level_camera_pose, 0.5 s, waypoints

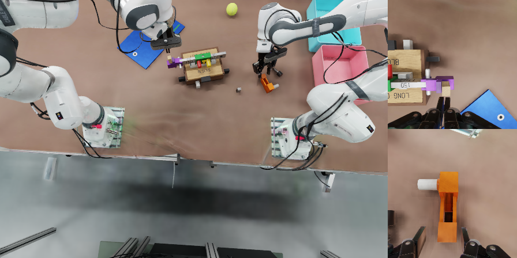R 402 1000 539, 21 86 -47, -91 0 -41, 50. L -120 798 558, 0 100 0, -98 -1 -19, 2. Camera 1035, 0 98 22, 100 0 0
R601750385521586453409500459050 L470700389500600500402499481002

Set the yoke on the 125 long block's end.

R600753382519586454408499460049 L470700389500600500402500481002
